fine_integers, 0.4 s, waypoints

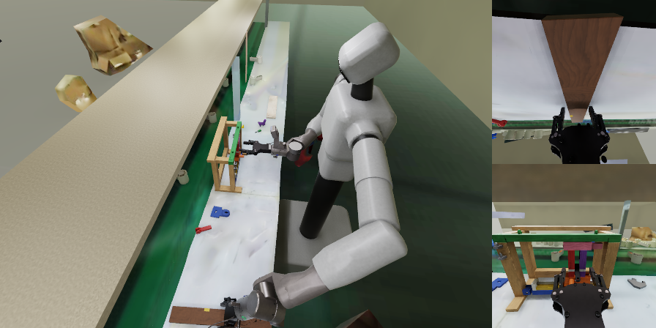R 439 -82 134, 100 4 1, 4 -100 -1, 59. L 403 648 20, 50 4 -87, -8 100 0, 59. Camera 303 798 906, 10 -70 -71, -99 -15 0
43944,-8238,13403,-21906,-359,-22060,5945,40277,64833,1976,-1113,26180,253,5937

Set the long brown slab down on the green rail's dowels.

43942,-8255,13389,-21910,-356,-22059,5954,40308,64848,1901,-1130,26179,162,1768
